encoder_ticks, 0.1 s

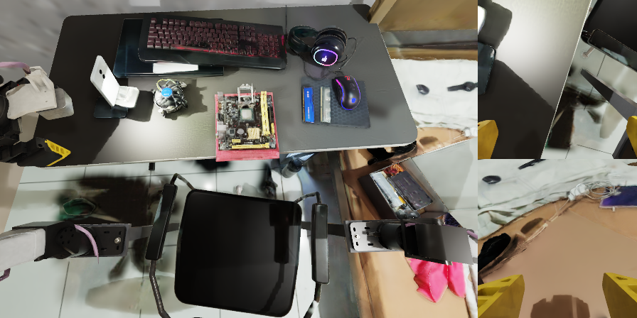R joints -98 161 114 -22 -61 -56, 69 -955 -75, 84 -30 -45, -40 -91 -14, 59. L joints 1 77 74 -83 13 68, 227 367 187, 8 -23 -97, -93 -38 1, 94. Camera 56 5 547, 29 -2 -96, -1 -100 1
931,3874,3351,1803,1352,1414,59,2055,2923,2893,1106,2196,2824,94

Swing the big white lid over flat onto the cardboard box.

965,3935,3419,1741,1381,1392,58,2055,2923,2893,1106,2196,2824,94
